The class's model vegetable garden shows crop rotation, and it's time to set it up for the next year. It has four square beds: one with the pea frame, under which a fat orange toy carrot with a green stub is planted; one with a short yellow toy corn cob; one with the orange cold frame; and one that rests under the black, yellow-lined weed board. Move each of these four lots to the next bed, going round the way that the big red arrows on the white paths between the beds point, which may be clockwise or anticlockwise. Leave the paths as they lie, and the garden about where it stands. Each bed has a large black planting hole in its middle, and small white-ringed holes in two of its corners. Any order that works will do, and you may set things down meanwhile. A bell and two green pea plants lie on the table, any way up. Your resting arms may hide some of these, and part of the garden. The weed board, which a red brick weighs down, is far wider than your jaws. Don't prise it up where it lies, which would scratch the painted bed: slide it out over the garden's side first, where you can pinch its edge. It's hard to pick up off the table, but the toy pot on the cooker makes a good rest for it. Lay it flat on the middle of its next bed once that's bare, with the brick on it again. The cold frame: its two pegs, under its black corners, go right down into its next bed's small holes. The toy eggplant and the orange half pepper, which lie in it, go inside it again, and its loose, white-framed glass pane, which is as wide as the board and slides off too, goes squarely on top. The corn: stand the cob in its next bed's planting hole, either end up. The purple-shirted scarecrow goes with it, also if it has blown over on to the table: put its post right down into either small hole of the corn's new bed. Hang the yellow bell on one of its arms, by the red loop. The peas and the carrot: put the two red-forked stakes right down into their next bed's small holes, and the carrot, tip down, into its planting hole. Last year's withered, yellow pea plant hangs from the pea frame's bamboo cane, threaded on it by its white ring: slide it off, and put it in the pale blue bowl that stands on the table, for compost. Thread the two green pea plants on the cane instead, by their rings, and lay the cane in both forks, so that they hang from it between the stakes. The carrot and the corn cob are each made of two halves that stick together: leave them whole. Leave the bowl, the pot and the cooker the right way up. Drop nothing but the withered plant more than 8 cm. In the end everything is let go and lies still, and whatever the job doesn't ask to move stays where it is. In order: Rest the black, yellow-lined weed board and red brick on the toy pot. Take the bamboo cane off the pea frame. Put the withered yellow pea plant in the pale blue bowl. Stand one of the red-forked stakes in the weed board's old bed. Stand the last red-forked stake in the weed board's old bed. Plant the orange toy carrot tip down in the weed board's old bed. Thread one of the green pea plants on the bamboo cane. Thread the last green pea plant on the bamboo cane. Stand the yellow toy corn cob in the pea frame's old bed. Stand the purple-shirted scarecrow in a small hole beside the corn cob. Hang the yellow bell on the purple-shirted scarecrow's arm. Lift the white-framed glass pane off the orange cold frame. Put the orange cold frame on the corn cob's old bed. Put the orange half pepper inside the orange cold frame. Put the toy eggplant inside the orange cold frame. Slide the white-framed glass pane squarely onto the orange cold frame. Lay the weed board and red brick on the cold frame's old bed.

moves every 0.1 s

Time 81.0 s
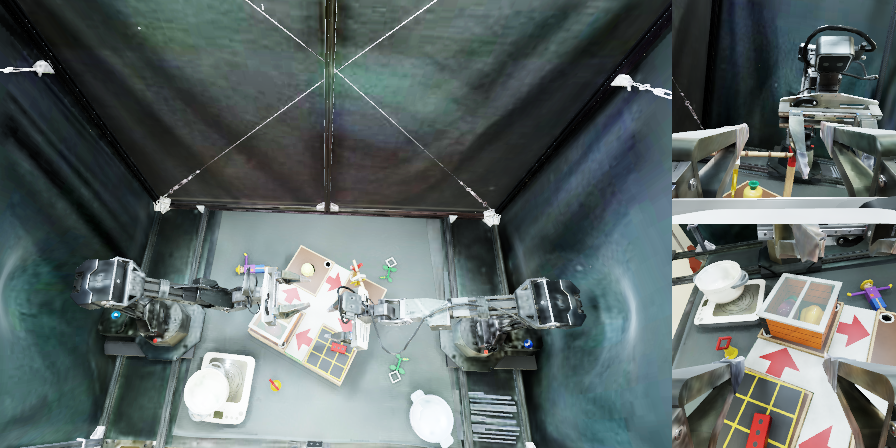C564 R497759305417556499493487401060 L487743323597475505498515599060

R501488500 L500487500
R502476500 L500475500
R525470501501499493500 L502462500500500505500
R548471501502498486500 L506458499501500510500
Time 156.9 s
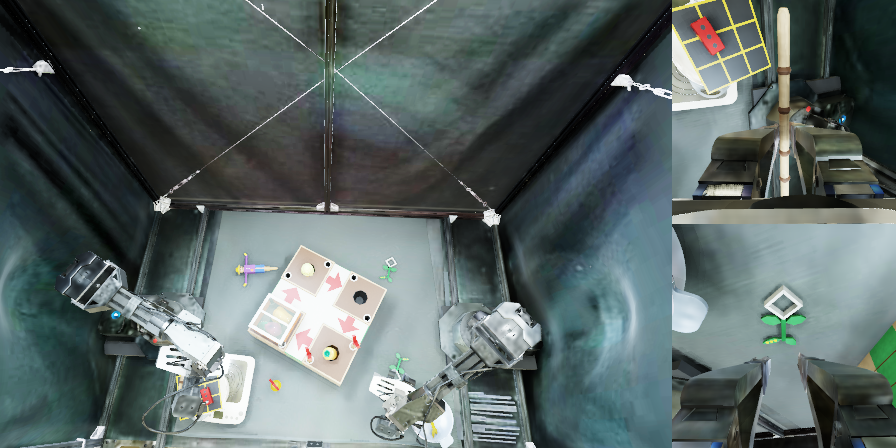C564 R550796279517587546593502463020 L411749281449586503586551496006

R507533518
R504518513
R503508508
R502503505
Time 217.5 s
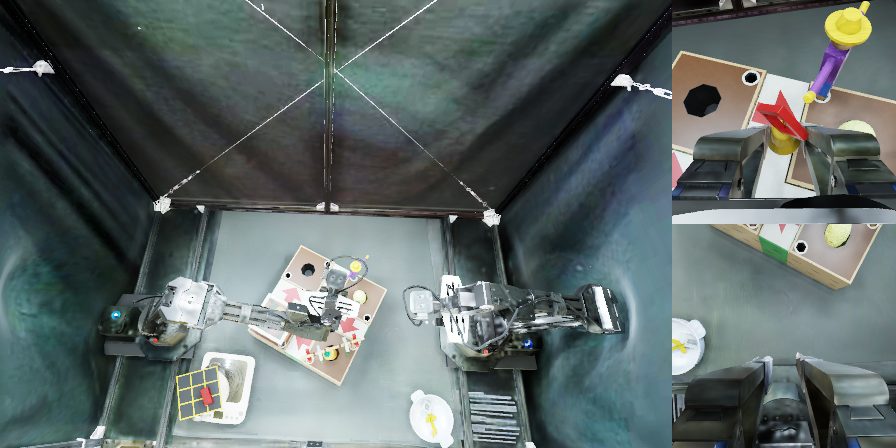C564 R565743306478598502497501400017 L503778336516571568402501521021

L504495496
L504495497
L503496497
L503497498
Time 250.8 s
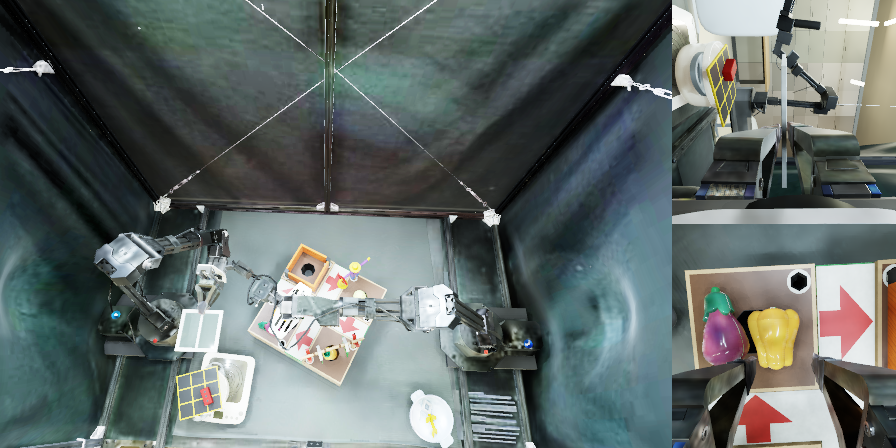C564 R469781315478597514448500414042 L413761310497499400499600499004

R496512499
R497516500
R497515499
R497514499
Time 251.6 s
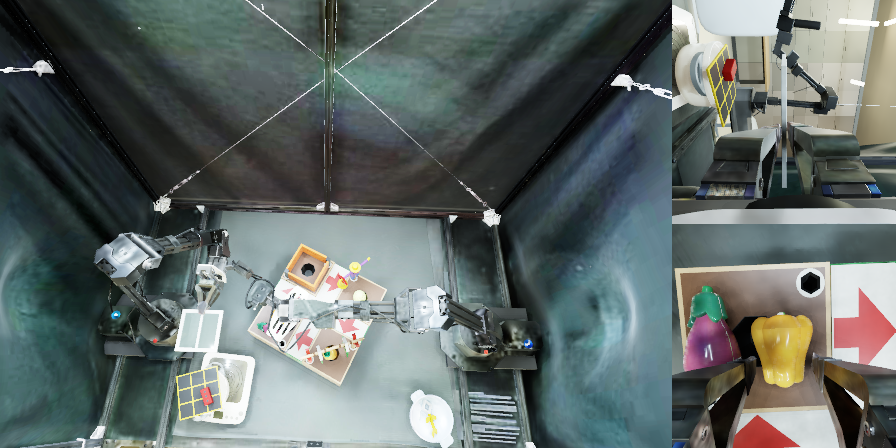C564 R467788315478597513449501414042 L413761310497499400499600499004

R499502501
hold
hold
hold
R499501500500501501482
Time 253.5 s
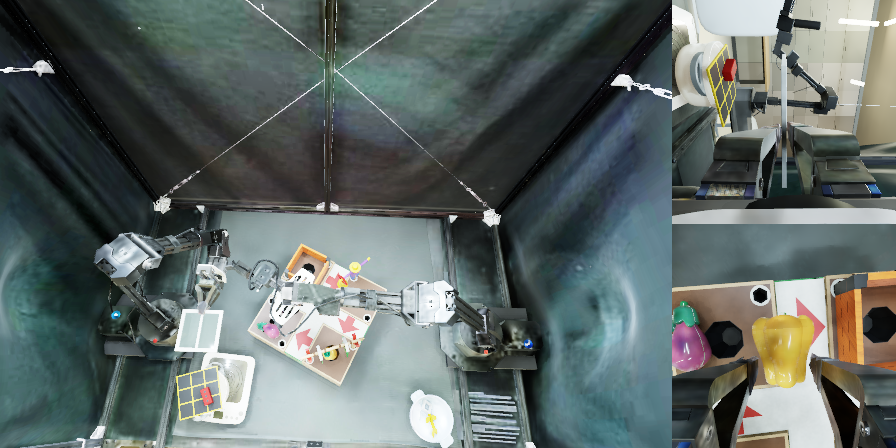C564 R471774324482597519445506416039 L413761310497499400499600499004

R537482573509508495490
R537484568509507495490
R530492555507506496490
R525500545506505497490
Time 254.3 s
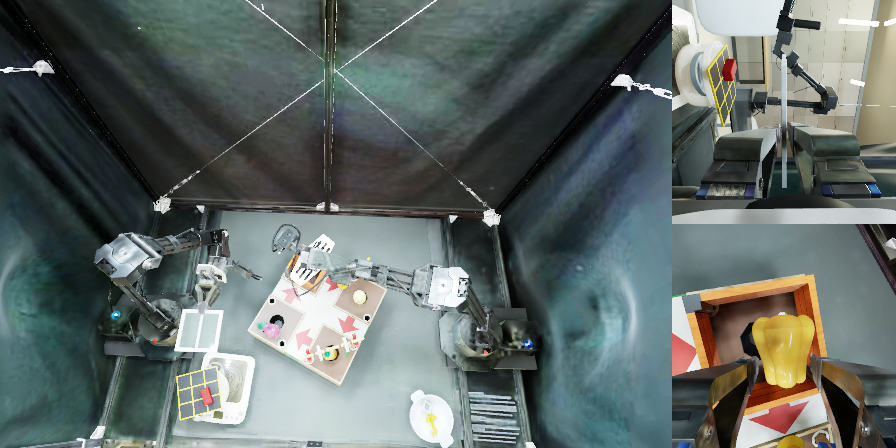C564 R486776353493595532438521424039 L413761310497499400499600499004

R502495502
R502494502
R502495502
R503495503
R502495502
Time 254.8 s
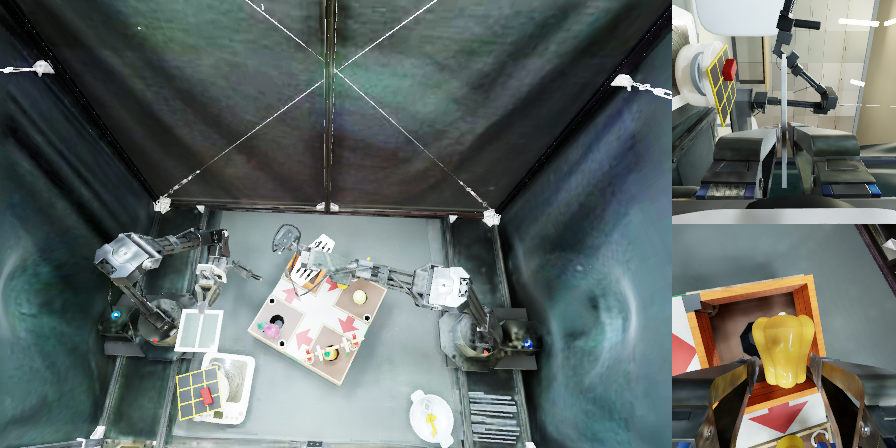C564 R486775354493595532438521424039 L413761310497499400499600499004

R501496501
hold
hold
hold
R501508500
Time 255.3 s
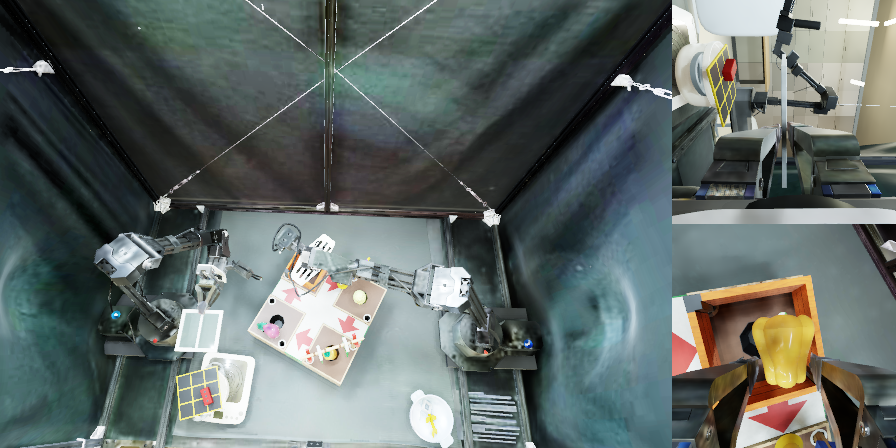C564 R487775354492594532438521424039 L413761310497499400499600499004

R501515500
R500519500
R500519501
R500520500
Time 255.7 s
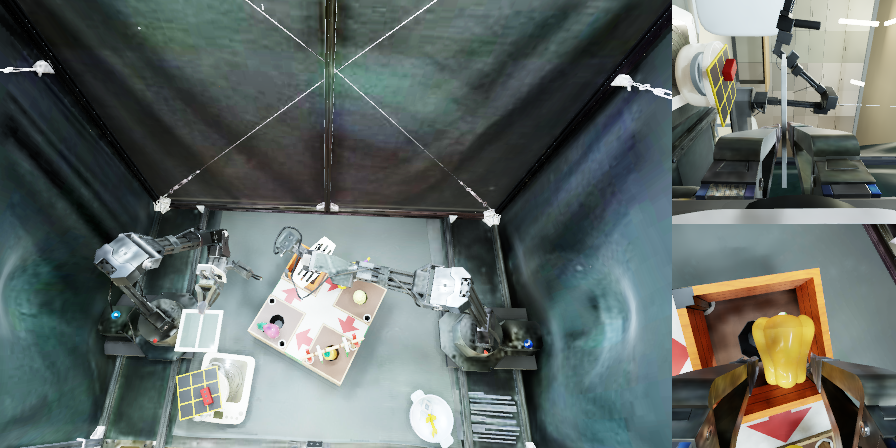C564 R487780354492594532438521424039 L413761310497499400499600499004

R501521501500501499490
R500520501
R499519500
R499517501
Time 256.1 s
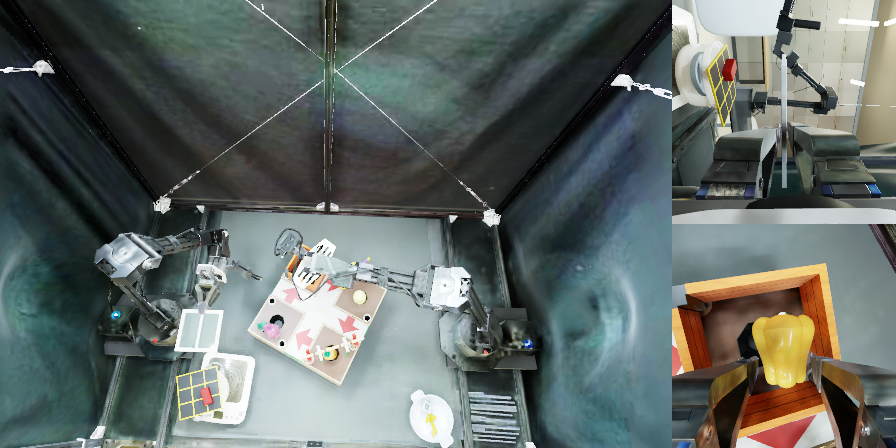C564 R487783354491594533438520424039 L413761310497499400499600499004

R500514501
R501512500
R500511500
R501512501
R500511500
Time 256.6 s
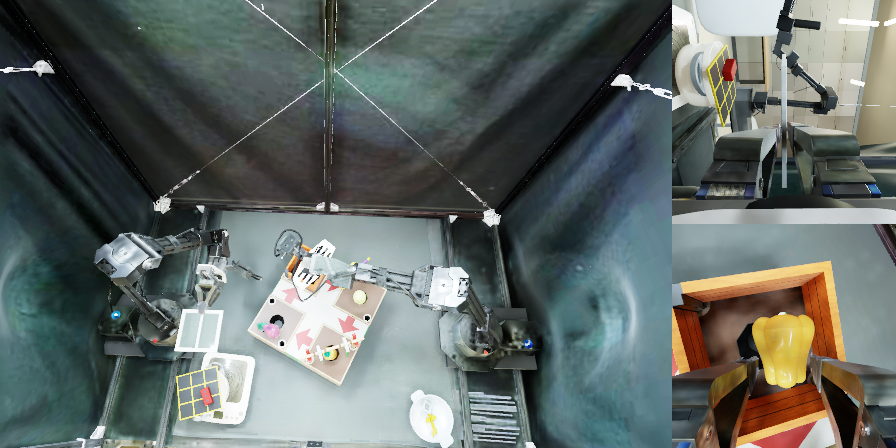C564 R487785354492594532438521424039 L413761310497499400499600499004

R501508500
R500505500
R500503500
hold
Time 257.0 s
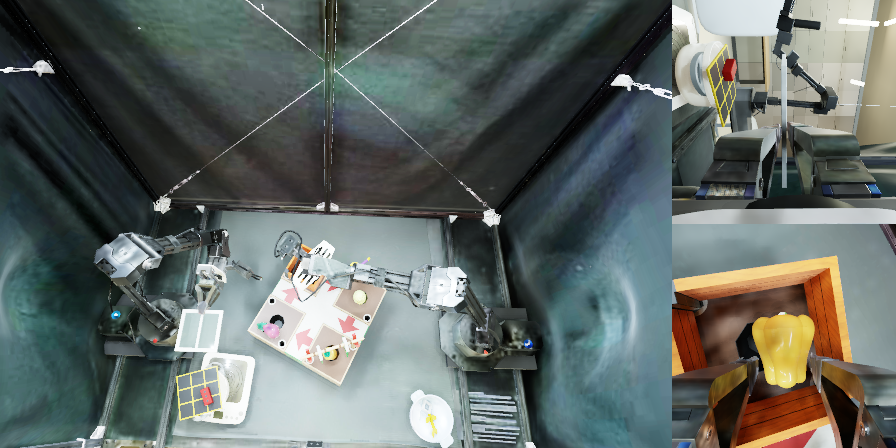C564 R487787354493594532438521424039 L413761310497499400499600499004

hold
hold
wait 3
R500500500500500500514
R500500500500501500507
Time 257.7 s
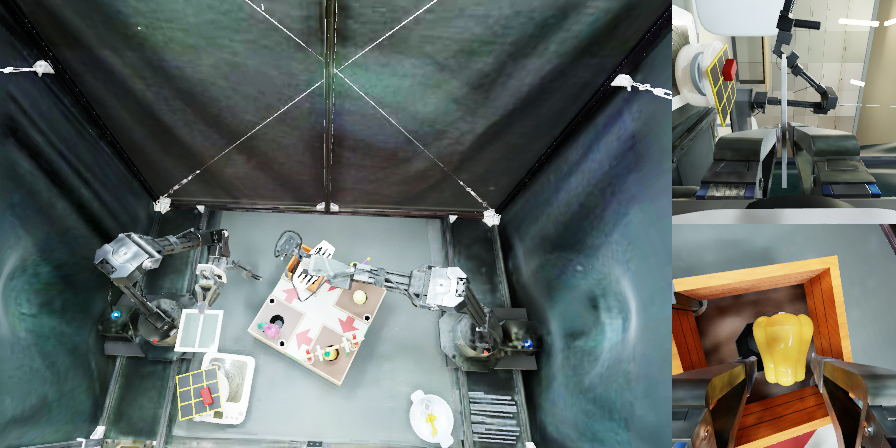C564 R487787354493594532438521425043 L413761310497499400499600499004

R500489500
R499479499
R498470498
R496464497
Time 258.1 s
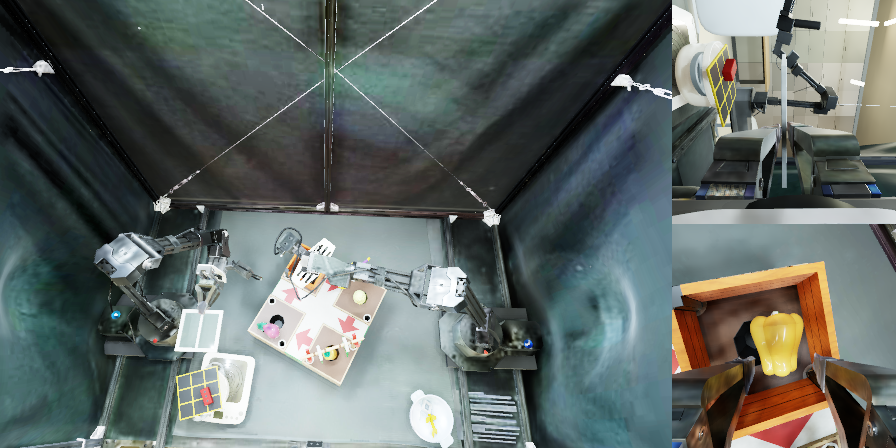C564 R487782354495595532437522426044 L413761310497499400499600499004

R494453492500497502500
R493443489500496503500
R483462463499492508505
R473483438498488512505
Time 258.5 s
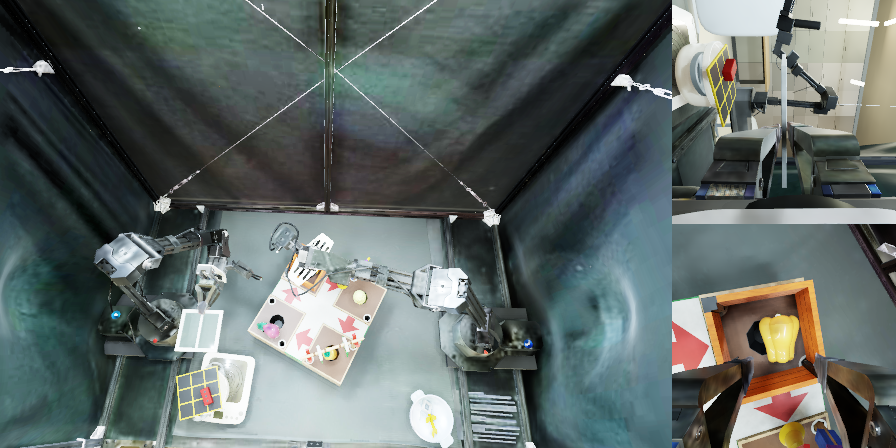C564 R484770349491594531439519423047 L413761310497499400499600499004

R466497421497484515506
R465503415496483515500
R467505419496484514500
R469504424497486514500
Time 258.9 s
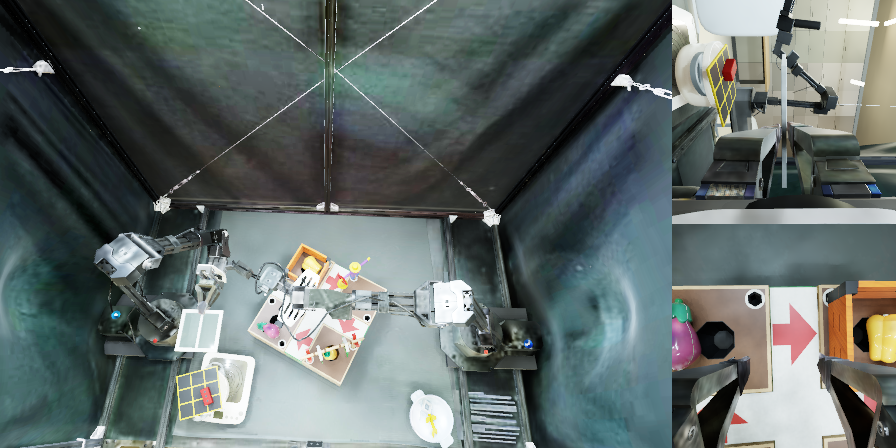C564 R473774326473593525450509414051 L413761310497499400499600499004

R473503431497487513500
R476503438497488512500
R481509461498492508500
R484517479499496504500
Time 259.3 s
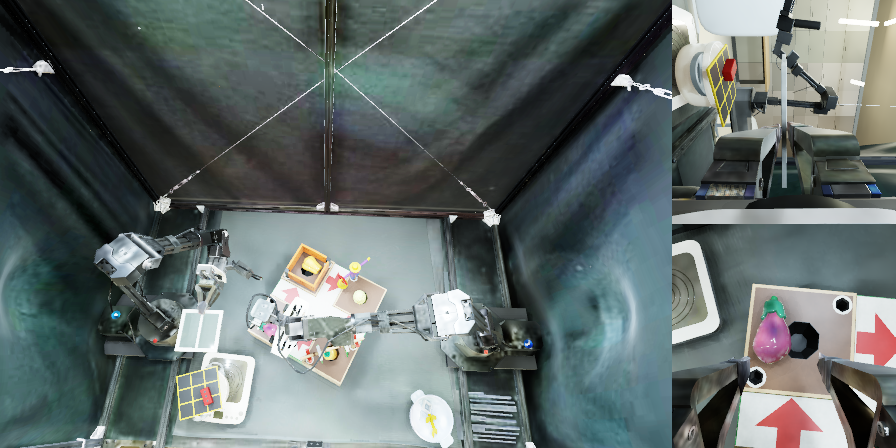C564 R463776305457589518462500408051 L413761310497499400499600499004

R491513491
R495506496
R497499496
R498497497
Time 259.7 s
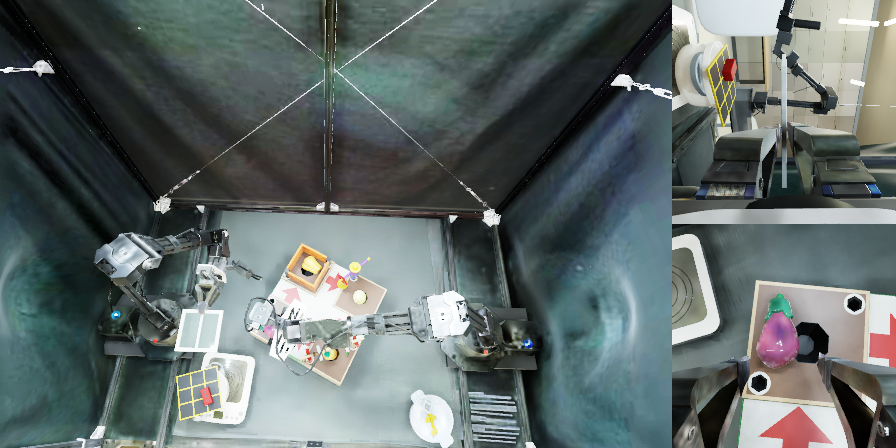C564 R462780304457589518462500408051 L413761310497499400499600499004

R498496498
R498497497
R499497497
R499498497
R499498497
R499498498
R499498499
R500498498
R499497498
R499498499
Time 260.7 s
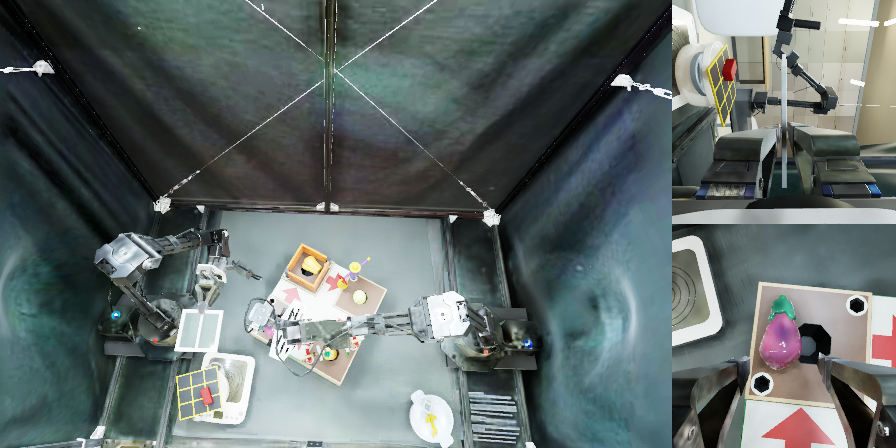C564 R462779304457588517462500407051 L413761310497499400499600499004

R499498500
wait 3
R498505501
R494510504
R492514505
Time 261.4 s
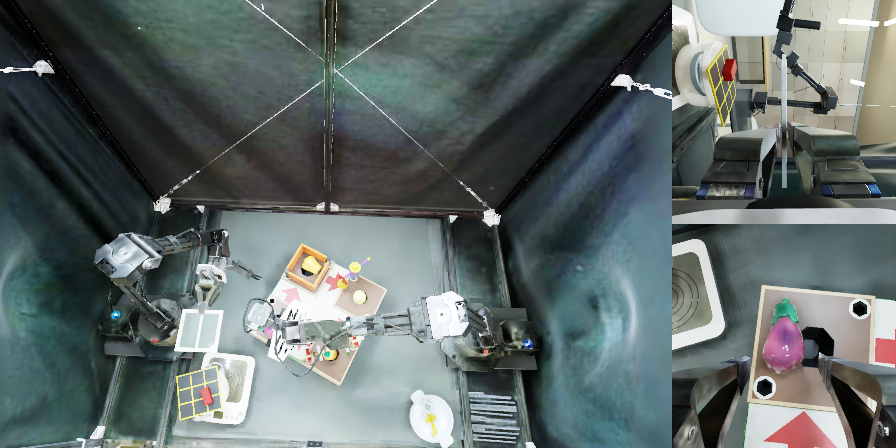C564 R461780303456588517462499407051 L413761310497499400499600499004

R493518505
R494518505
R493516506
R496512506
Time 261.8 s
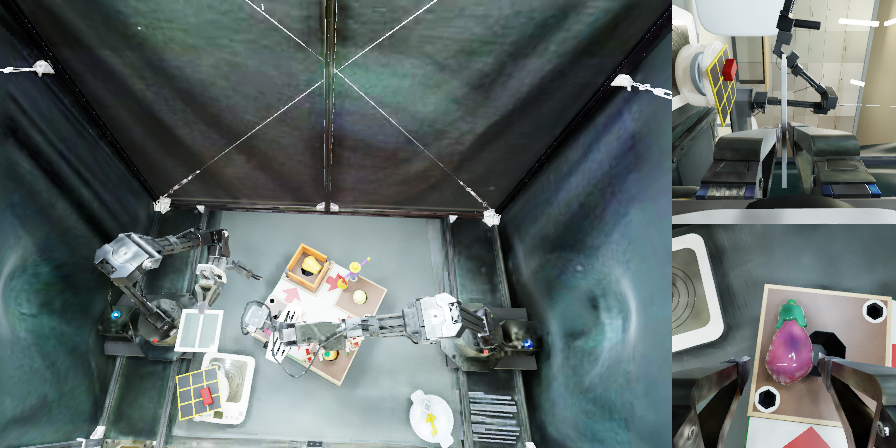C564 R459785303456588517463499407051 L413761310497499400499600499004

R498506506
R499504506
R500504506
R500505506
R500505506
R500503505501500499475
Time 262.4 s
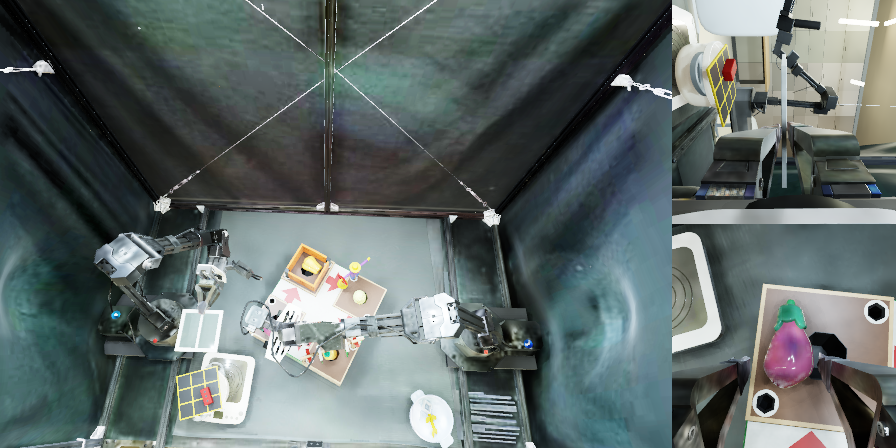C564 R458786304456588517463499407047 L413761310497499400499600499004

R500502504500500500475
R500501502500500500485
R500501500500500500490
R501502500500500499490
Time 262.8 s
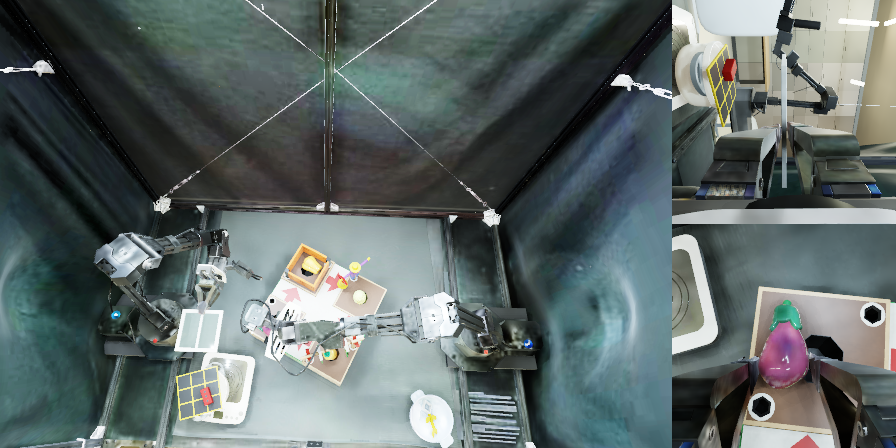C564 R458786304456588517463499407037 L413761310497499400499600499004

R501501501500500499490
hold
hold
hold
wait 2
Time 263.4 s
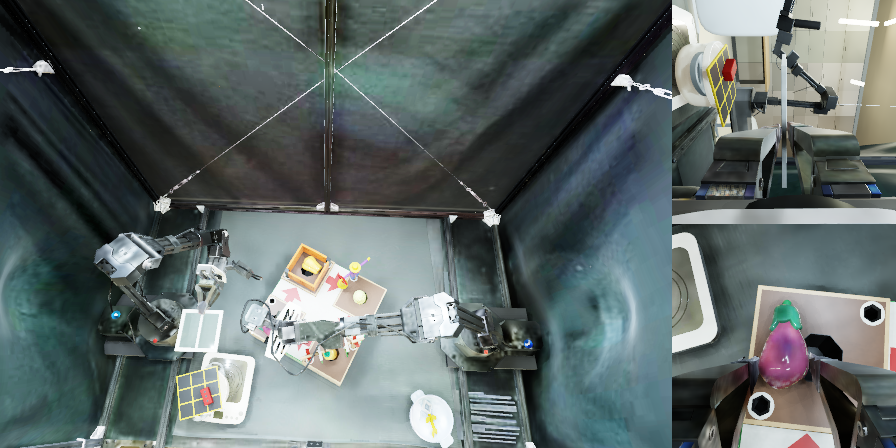C564 R458786304456588517463499407037 L413761310497499400499600499004

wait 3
R500490500
R500479500
R501462503
R502448505
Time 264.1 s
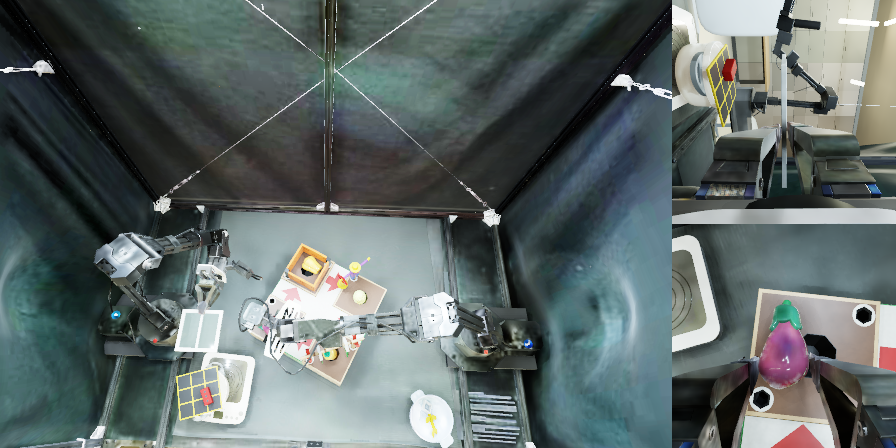C564 R459781305459590517463501407037 L413761310497499400499600499004

R515453529500503502490
R528461551500505503490
R536473568500506503490
R539479574500506502490
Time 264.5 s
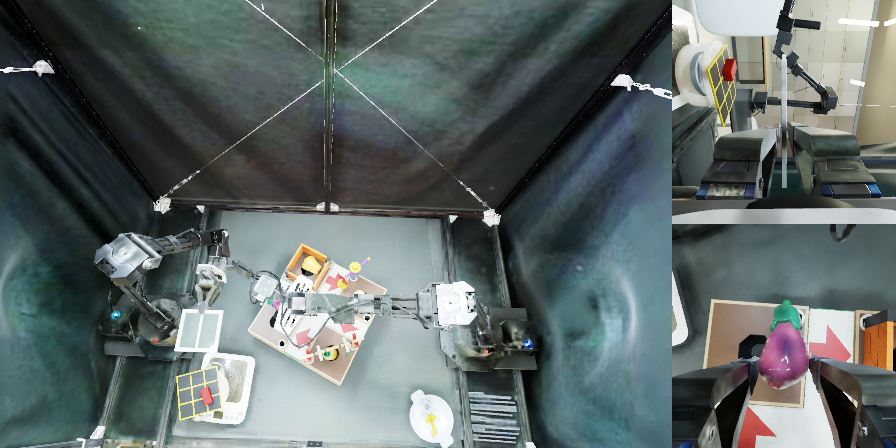C564 R468771322459589519459500409037 L413761310497499400499600499004

R539483570500506502490
R539483566500505502490
R534491556500504502490
R528499547500504502490
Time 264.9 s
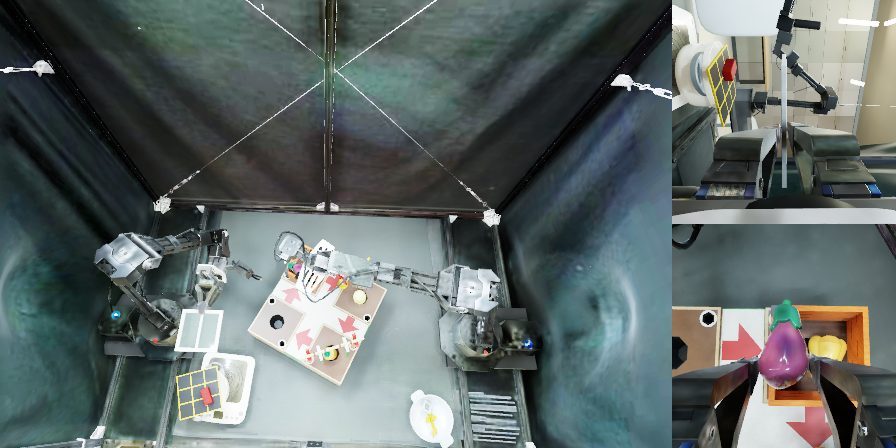C564 R480768346460589521453500412037 L413761310497499400499600499004

R516510525
R507517508
R502512497
R501504495
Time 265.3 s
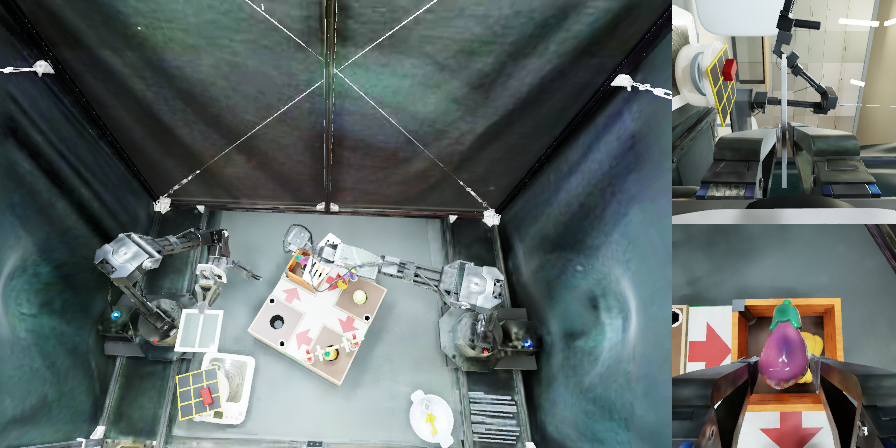C564 R483773351460589522451500413037 L413761310497499400499600499004

R501499496
R500499496
R500498496
R500498496
R500497496
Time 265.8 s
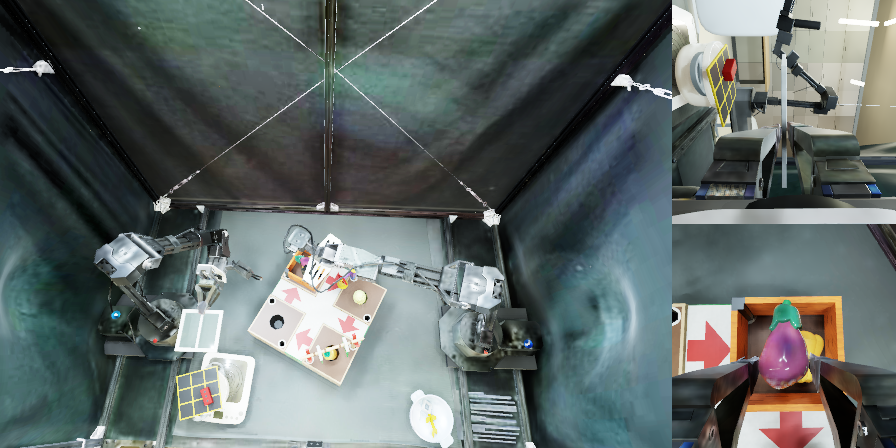C564 R484773351460589522451500413037 L413761310497499400499600499004

R500497497
R500498497
hold
hold
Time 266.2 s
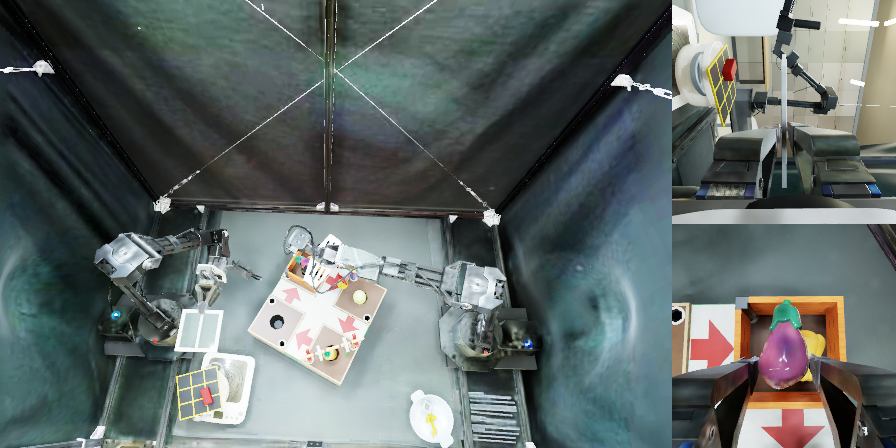C564 R484773350459588522452499412037 L413761310497499400499600499004

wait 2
R500508499500500499490
R501518499
R500521499
R500524501
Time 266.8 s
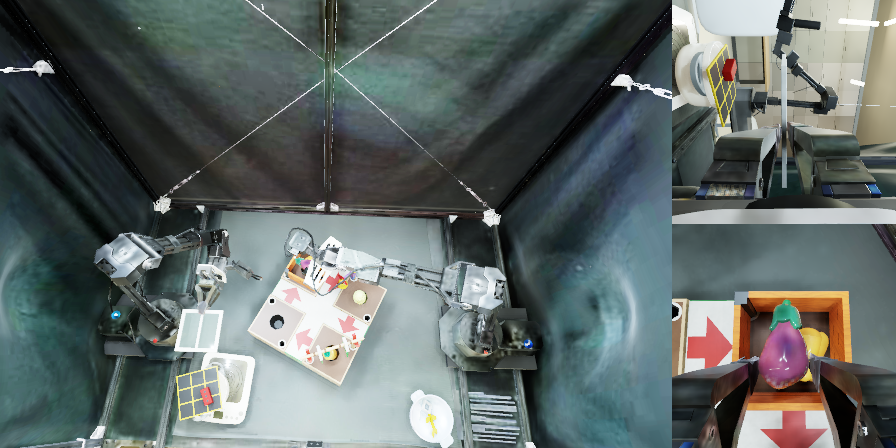C564 R484776350458588522452500412037 L413761310497499400499600499004

R499523502
R498522501
R499517501
R500513500
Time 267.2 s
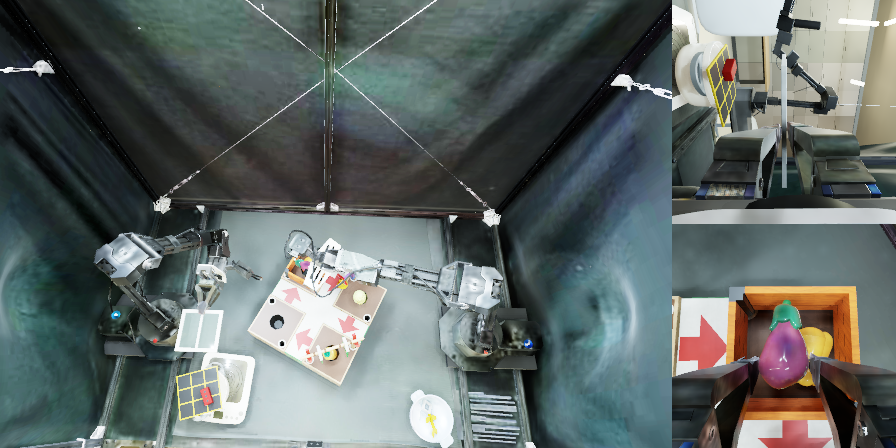C564 R483779350458588522452500412037 L413761310497499400499600499004

R500510500
R500510500
R500509500
R500509501
R500506500
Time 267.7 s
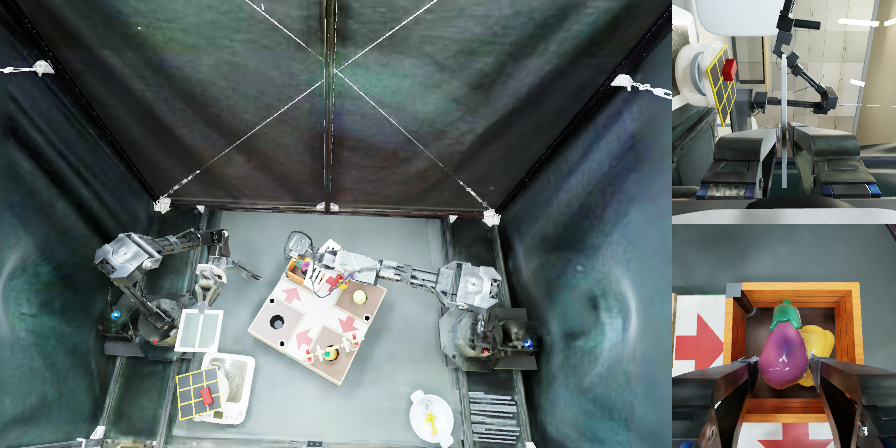C564 R483781350459589522452500412037 L413761310497499400499600499004

R500503501
hold
hold
hold
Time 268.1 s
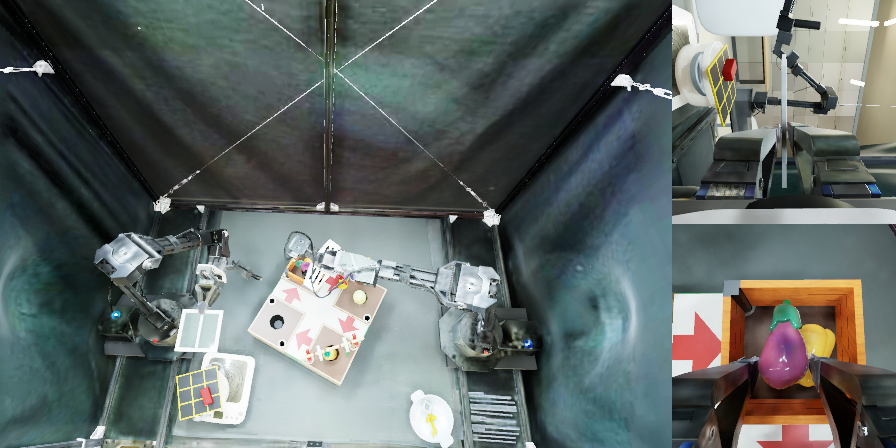C564 R484782350460589522452500412037 L413761310497499400499600499004

hold
hold
R500499500500500500514 L500491500
R500499499500500500507 L500482500
R500488500 L511481511500493499497
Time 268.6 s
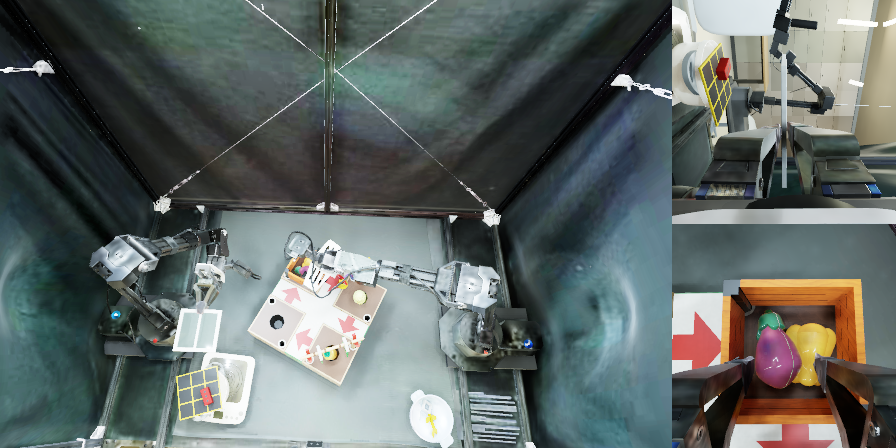C564 R484782350460589522452500412045 L414758310498499400499600499004

R499480501 L523484522500487499497
R498469502 L539495537500477499497
R497463502 L550504548500471499497
R499451501 L557510555500466499497
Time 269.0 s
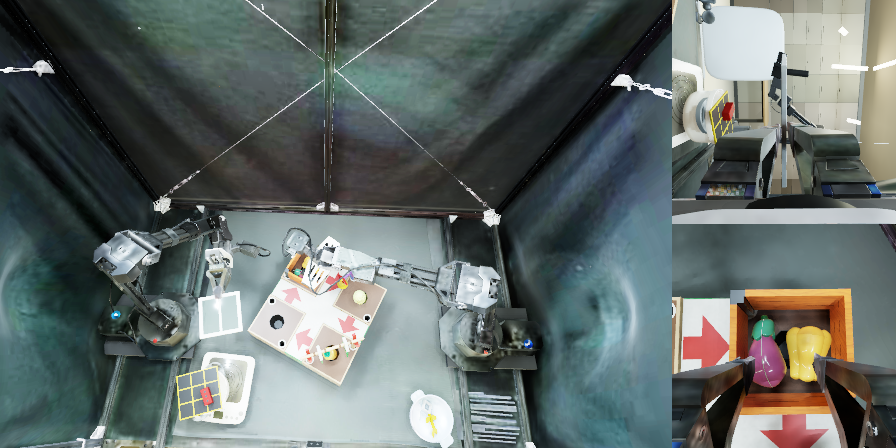C564 R484777350462590521451500413044 L425756319519499402499600499004

R501441501 L559511558500465499497
R524447489500495501500 L560511560500464499497
R546458478500492498500 L560511560501464499497
R561470469499490496500 L556510558501466499497
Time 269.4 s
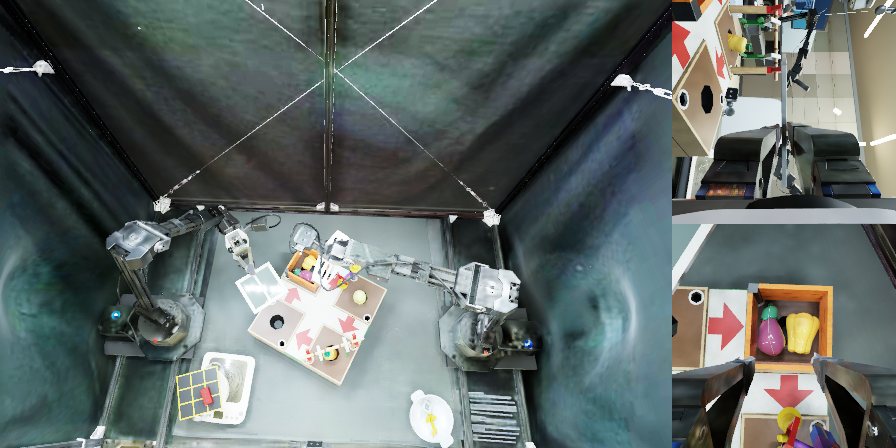C564 R493760346462591519457501410044 L449762340561499421500600498004

R566479466499490495500 L552508556501468499497
R567484462499489495500 L546506550500471499497
R568486462499488495500 L542505545500474499497
R568487462498488494500 L531510534501481499497
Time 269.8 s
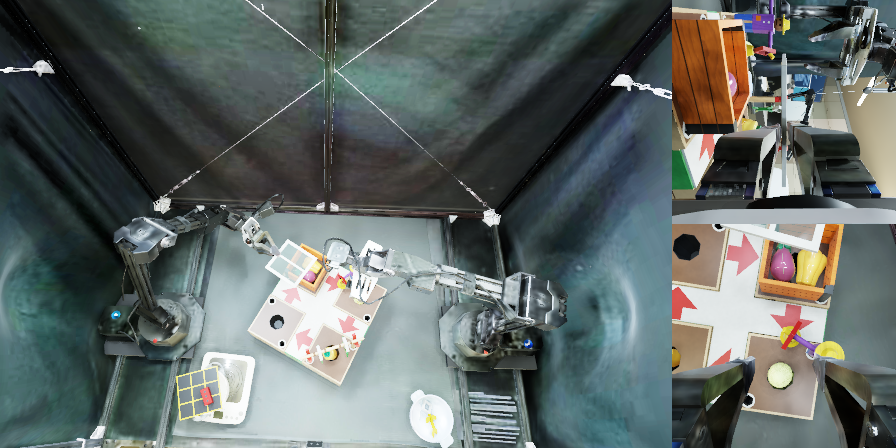C564 R516753333465593514469502405044 L464765356584499446501600498004

R568488463498489493500 L523517523501488499497
R568489463498489493500 L513520513501493499497
R567490462498488493500 L507519507501497499497
R566492463498488493500 L504511503
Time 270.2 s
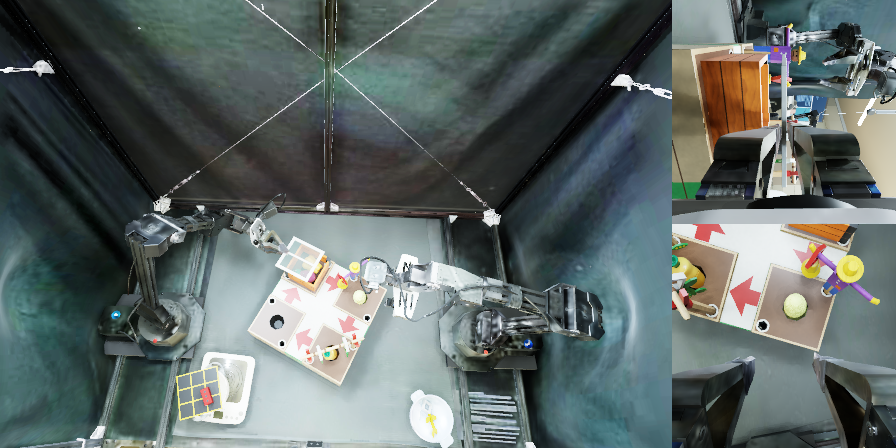C564 R540747320470595508481502402044 L468773360588498453501600498004

R565493464498488493500 L502503501
R557494468499490493500 L502499501
R550496473499491493500 L502497501
R537500479499493494500 L502497501
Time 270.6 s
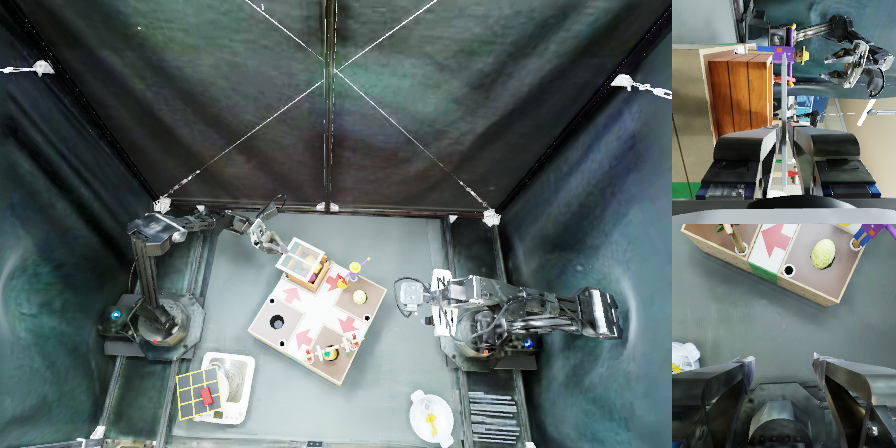C564 R559742309474596503494502400044 L468774360588498453501600497004

R528501485499495494500 L502498501
R514504492499497495500 L502498501
R505505497499499496500 L502498501
R501506499500500497500 L501498501
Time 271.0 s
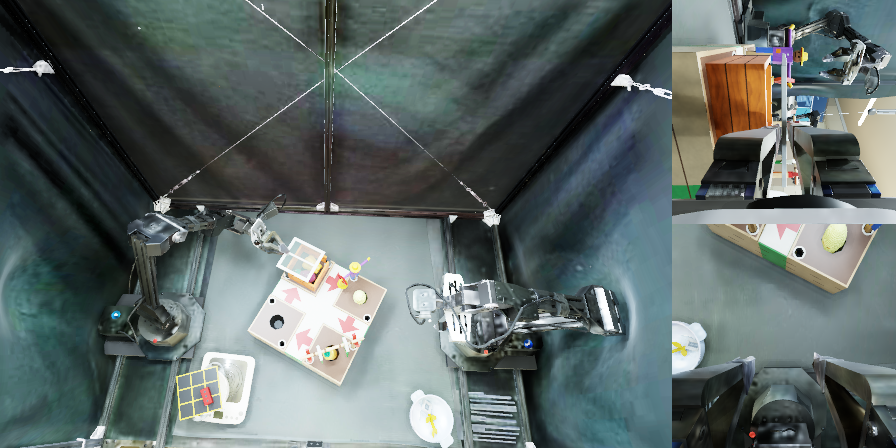C564 R565742307476597502497501400044 L468773360588498453501600498004

R500506499500500497500
R499506499500500497500
R499506499499500497500
R499505499
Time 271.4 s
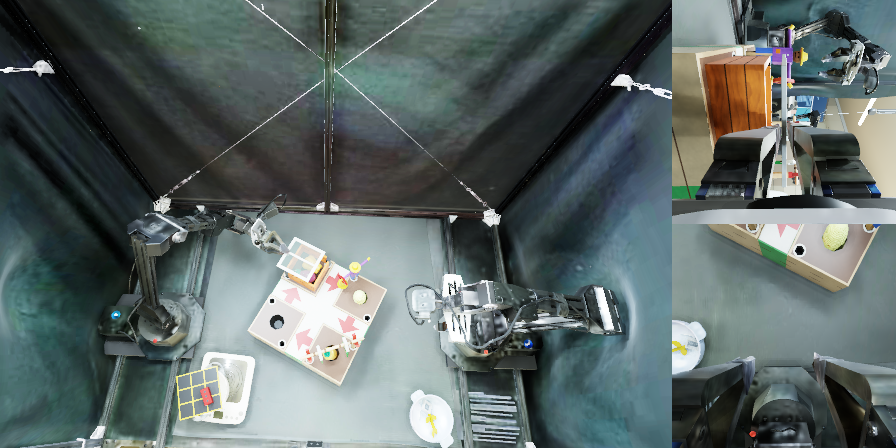C564 R565742307477597502497501400044 L469773360588498453501600498004

R499504500
R499502500
hold
hold
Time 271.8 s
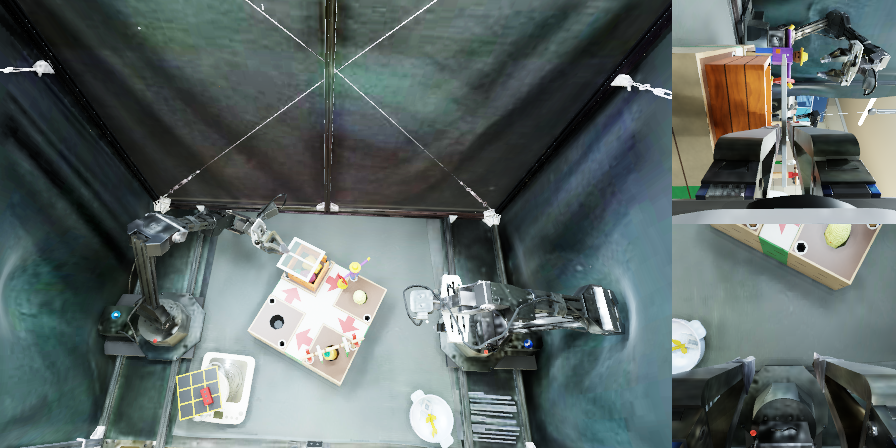C564 R565743306478598502497501400044 L469773360588498453501600498004

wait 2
L500504499
L500509498500500501497
L499511498
L499512498500501502497
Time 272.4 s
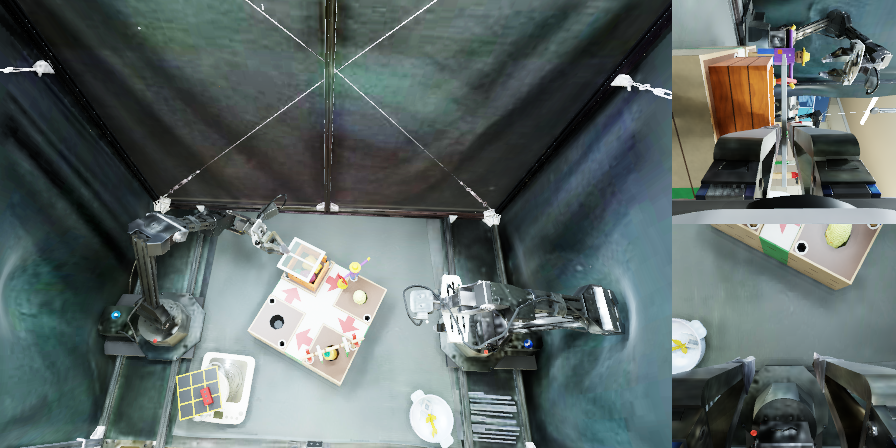C564 R565743306478598502497501400044 L469774360588499453502600500004

L499510498
L499506499
L500505498
L500505499
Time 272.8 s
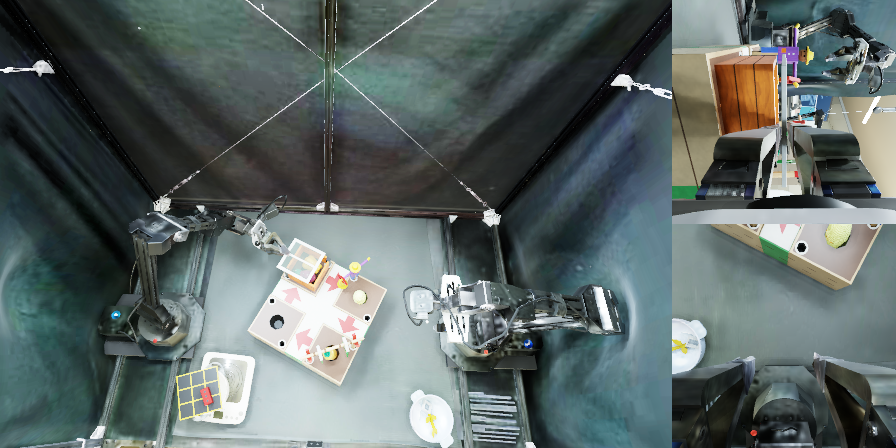C564 R565743306478598502497501400044 L469775360588500453501600501004

L500504499
L499503499
hold
hold
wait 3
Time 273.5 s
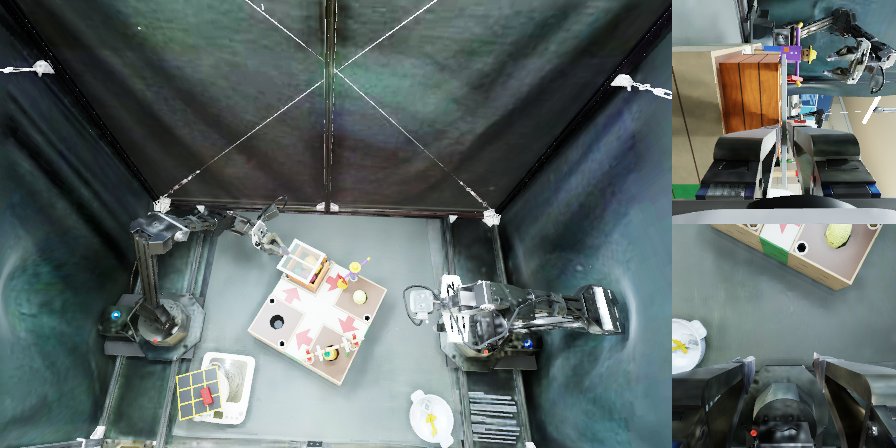C564 R565743306478598502497501400044 L468776360588500452500600500004

L500500499500500500525
L500499500500500500525
L500499501501500499517
hold
